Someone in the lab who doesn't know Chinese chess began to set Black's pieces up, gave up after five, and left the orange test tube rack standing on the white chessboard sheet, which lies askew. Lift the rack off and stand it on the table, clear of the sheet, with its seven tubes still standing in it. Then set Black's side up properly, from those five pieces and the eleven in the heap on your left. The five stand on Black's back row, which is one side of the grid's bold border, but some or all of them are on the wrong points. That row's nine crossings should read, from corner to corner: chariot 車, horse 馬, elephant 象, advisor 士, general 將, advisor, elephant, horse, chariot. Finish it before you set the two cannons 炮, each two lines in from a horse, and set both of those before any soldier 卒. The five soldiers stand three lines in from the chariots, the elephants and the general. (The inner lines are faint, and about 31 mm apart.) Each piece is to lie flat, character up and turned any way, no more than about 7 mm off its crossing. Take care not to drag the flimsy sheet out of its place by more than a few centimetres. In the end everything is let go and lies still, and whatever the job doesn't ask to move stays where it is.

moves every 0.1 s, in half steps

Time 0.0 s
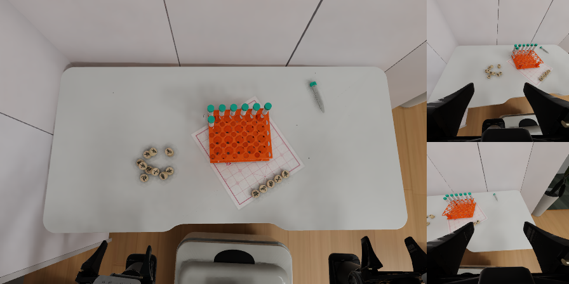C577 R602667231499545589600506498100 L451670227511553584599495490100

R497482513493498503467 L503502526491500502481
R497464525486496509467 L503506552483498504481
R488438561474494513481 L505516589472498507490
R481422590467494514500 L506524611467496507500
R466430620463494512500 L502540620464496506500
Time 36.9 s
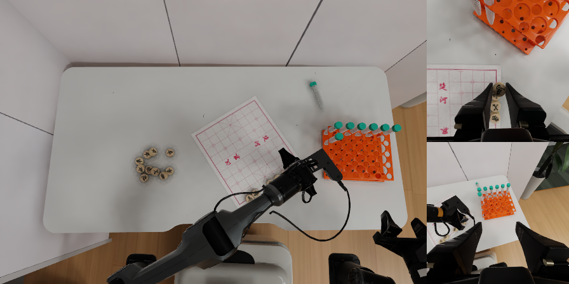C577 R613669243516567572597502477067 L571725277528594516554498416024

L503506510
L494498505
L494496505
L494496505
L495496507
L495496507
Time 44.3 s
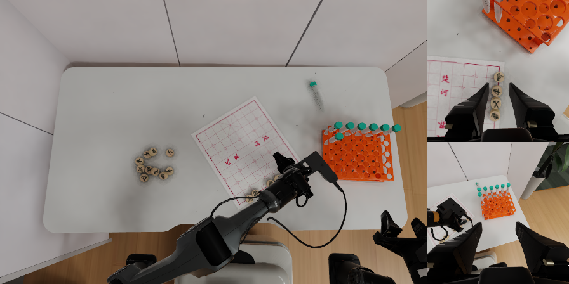C577 R613669243516567572597502477067 L566725275530592524561501421039

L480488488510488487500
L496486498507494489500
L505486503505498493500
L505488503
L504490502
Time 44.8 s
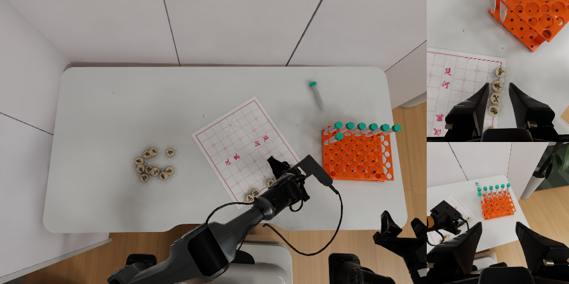C577 R613669243516567572597502477067 L564724274532590528565501424039

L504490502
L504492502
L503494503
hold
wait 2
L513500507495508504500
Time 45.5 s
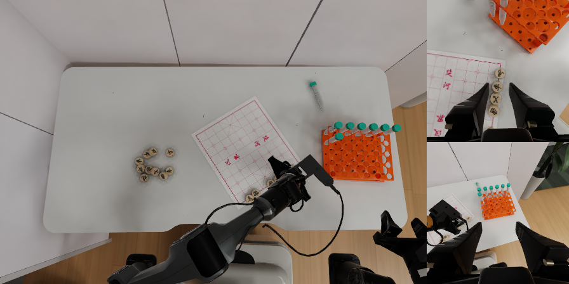C577 R613669243516567572597502477067 L565723275533590529565501424039

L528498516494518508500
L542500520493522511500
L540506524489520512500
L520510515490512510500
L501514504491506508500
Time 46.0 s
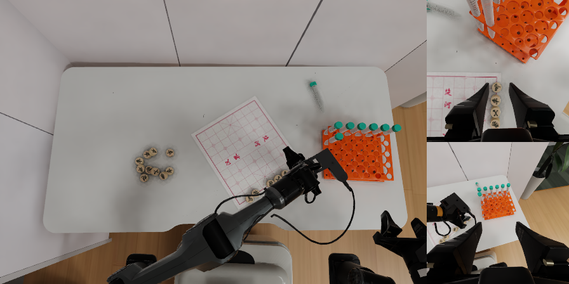C577 R613669243516567572597502477067 L574721279533591523554502416039

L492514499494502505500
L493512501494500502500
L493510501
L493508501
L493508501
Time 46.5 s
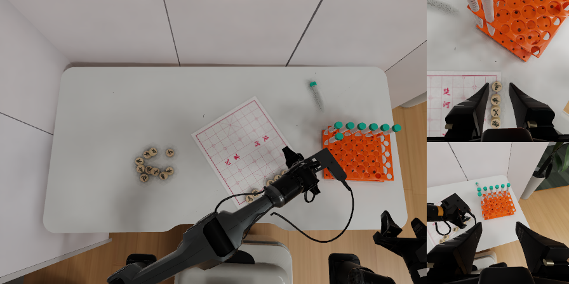C577 R613669243516567572597502477067 L573722279532592521554500416039

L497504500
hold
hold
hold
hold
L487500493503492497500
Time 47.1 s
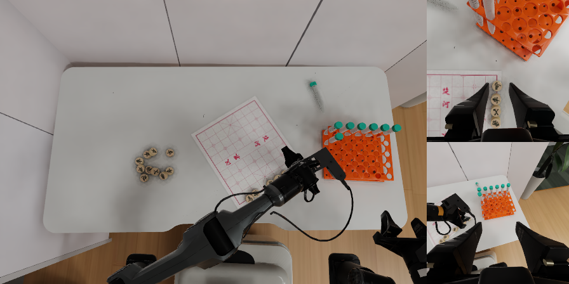C577 R613669243516567572597502477067 L572723278532593520554500416039

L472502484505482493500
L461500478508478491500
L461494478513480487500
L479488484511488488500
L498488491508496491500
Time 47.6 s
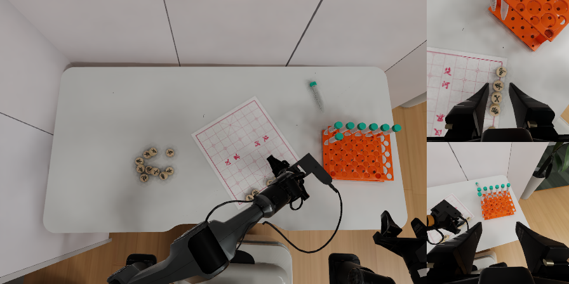C577 R613669243516567572597502477067 L564724275532591527565500424039

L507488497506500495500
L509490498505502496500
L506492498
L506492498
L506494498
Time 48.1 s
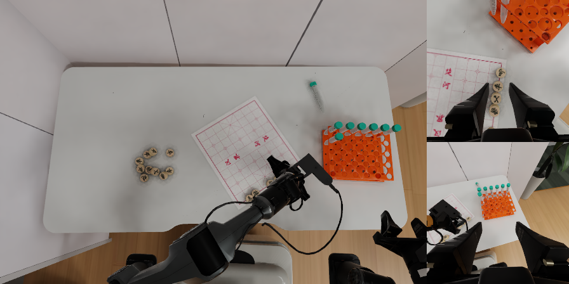C577 R613669243516567572597502477067 L564723275533590528565500424039

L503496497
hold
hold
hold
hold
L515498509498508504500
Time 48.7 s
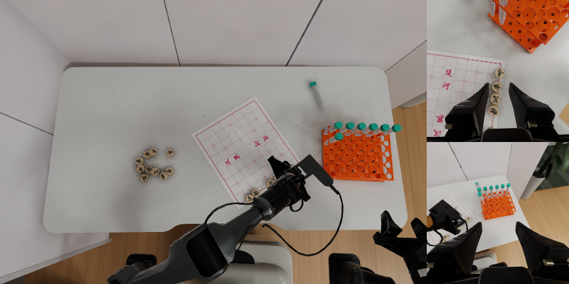C577 R613669243516567572597502477067 L565723275534590529564500423039

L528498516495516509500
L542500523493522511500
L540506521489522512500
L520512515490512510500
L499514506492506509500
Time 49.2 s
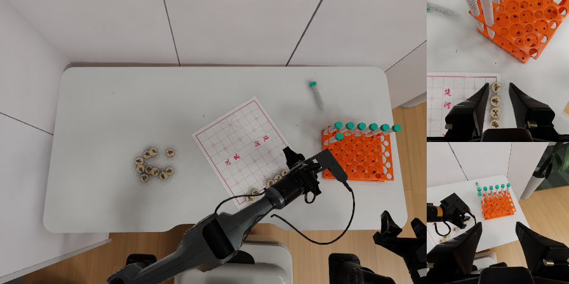C577 R613669243516567572597502477067 L574721279534591523554502416039

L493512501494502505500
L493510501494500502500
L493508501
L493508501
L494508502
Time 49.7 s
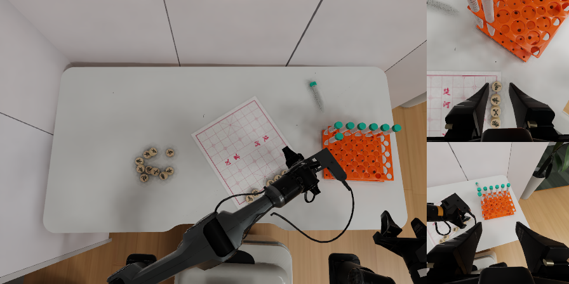C577 R613669243516567572597502477067 L573722279532592521554500416039

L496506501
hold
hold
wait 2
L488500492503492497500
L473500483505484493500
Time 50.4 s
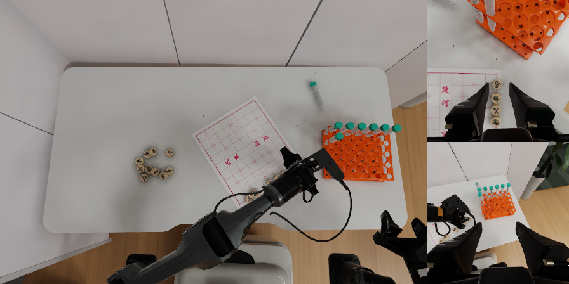C577 R613669243516567572597502477067 L571724278531593520556499417039

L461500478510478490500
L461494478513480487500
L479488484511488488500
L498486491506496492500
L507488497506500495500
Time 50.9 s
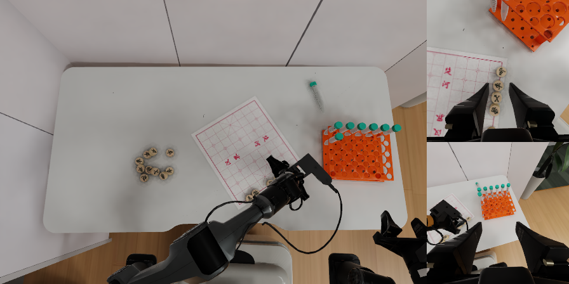C577 R613669243516567572597502477067 L564724275532591527565500424039

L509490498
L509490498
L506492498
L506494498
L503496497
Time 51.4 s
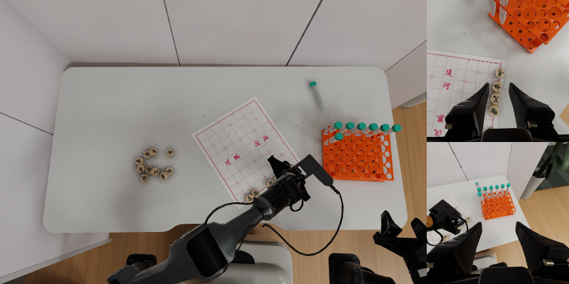C577 R613669243516567572597502477067 L565723275533590529565500424039

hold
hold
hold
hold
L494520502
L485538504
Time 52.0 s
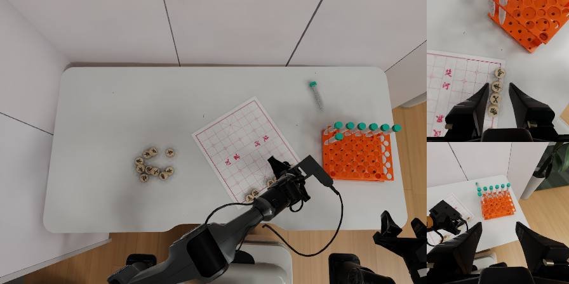C577 R613669243516567572597502477067 L565723274534590529564501424039

L488548504
L493554503
L497548505
L497542505
L497530505
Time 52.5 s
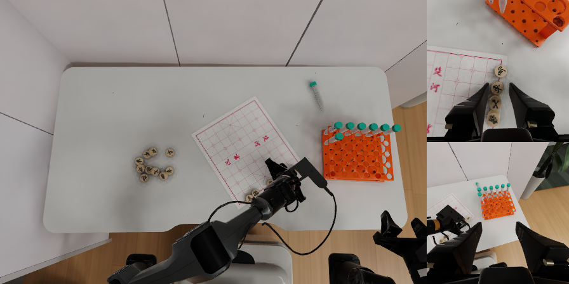C577 R613669243516567572597502477067 L564731274534589529564500423039

L497520505
L495514504
L495510504
L495510504
L495510504
L495510504498498501492
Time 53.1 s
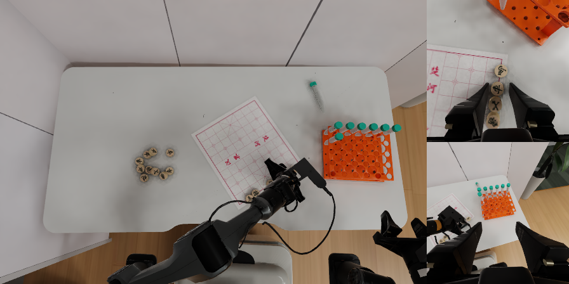C577 R613669243516567572597502477067 L564733274534590529564501423038

L495506504498498501492
L498502504500498500465
L498500504500498500468
L501484504500500500477
L503470503500500500477
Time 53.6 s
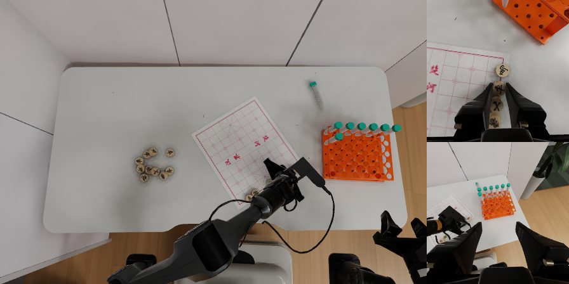C577 R613669243516567572597502477067 L564733275533590529565501424025

L504454502500500500477
L503442500
L507436502
L508436504
L532460518
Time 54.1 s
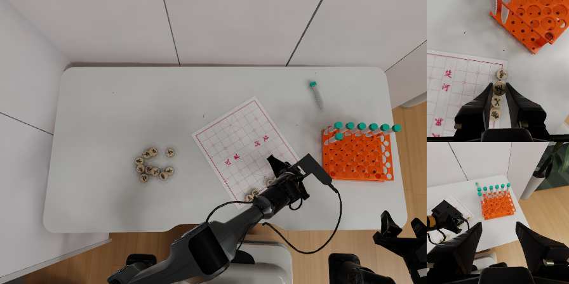C577 R613669243516567572597502477067 L565724276534589530565501424025

L556484531
L565506535
L555522530495502504490
L529520513494502505490
L510512500495502504490
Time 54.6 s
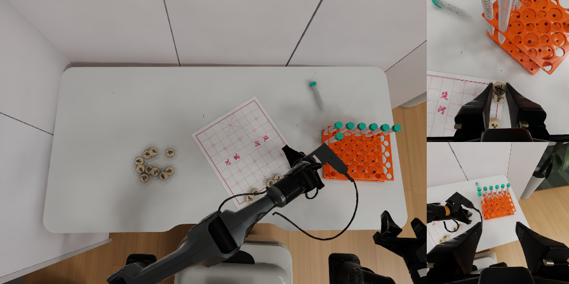C577 R613669243516567572597502477067 L577725284534589530565502424025

L501502494
L501496494
L502496493
L501496494
L501496494
L501498494
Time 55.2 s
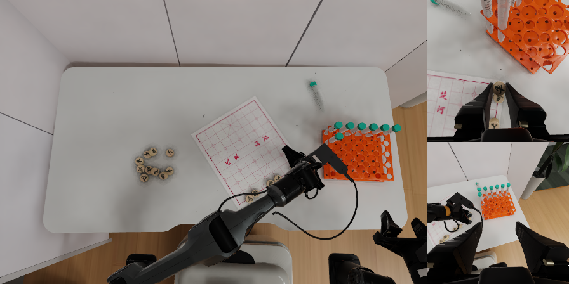C577 R613669243516567572597502477067 L576725283533590529564501424025

hold
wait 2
L503514500
L506530501
L505528503
L507520502
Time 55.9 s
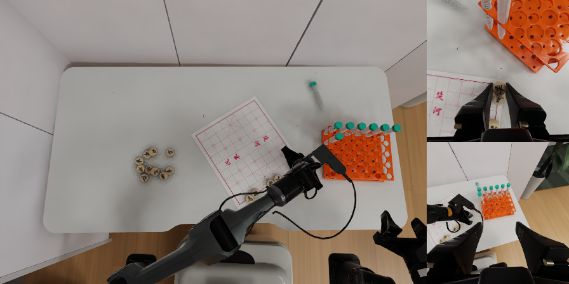C577 R613669243516567572597502477067 L576728283532590528565501424025

L507510502
L507502502
L507502502
L506502501
L506502501
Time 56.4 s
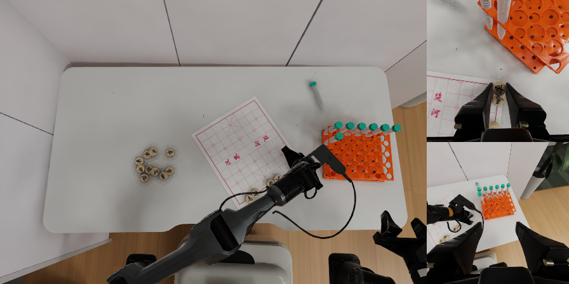C577 R613669243516567572597502477067 L577729283533590529564501424025

L503502500
L502514499
L500526497
L499528498
L497526497
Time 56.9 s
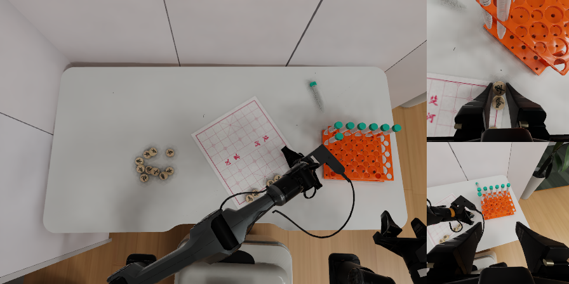C577 R613669243516567572597502477067 L577731284534589529564501423025

L497516497
L497510497
L497506497498500501504
L497504497
L497504497
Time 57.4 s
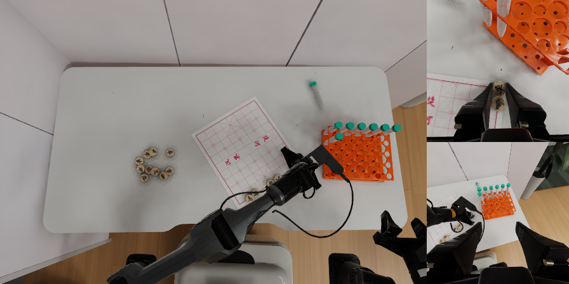C577 R613669243516567572597502477067 L577732283534589529564501423025

L497504497498500501490
L497504497
L497504497498500501514
L497502497498500501511
L499484498498500501506
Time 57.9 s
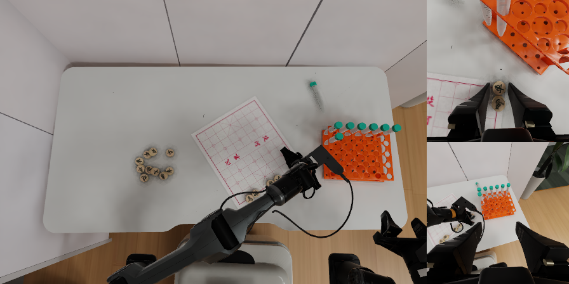C577 R613669243516567572597502477067 L577733283534590529564500423035

L500468500
L495446497500502503505
L491428495498502504505
L452434469493508511500
L415442446488512517500
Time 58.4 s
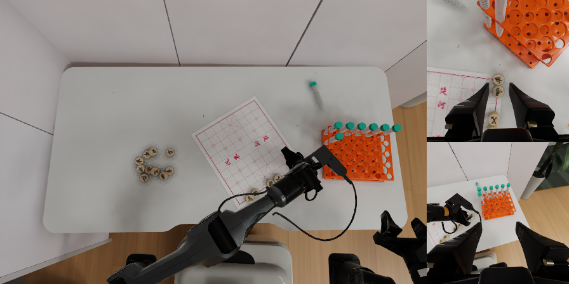C577 R613669243516567572597502477067 L573724279529592525562501422039

L388472432485516520500
L379496431485516520500
L400510447489512512500
L424512461495506507500
L463502483
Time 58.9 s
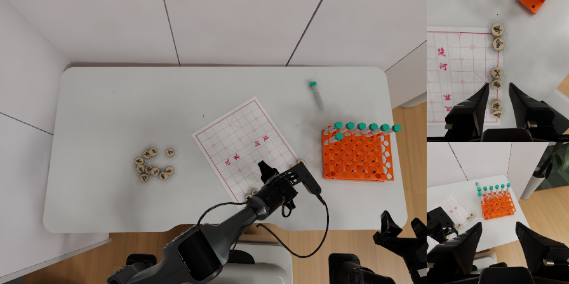C577 R613669243516567572597502477067 L551725265519597513555500416039

L487492500
L501488507
L502488509
L501490507
L501490507
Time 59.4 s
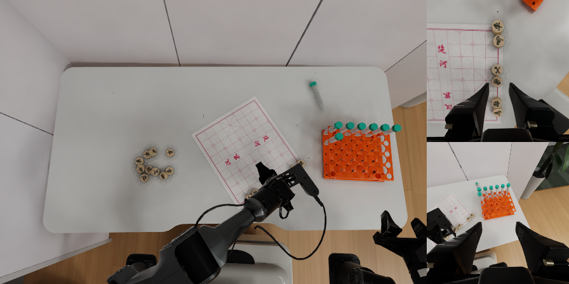C577 R613669243516567572597502477067 L550724265520597513555500416039

L499492506
L499496506
hold
hold
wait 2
L497518500
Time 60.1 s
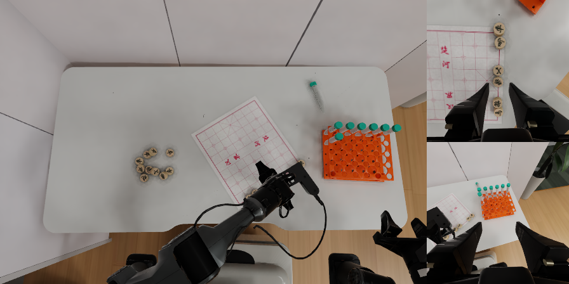C577 R613669243516567572597502477067 L550723266521597514555500417039

L496536501
L497548500
L497556500
L499550498
L500542500
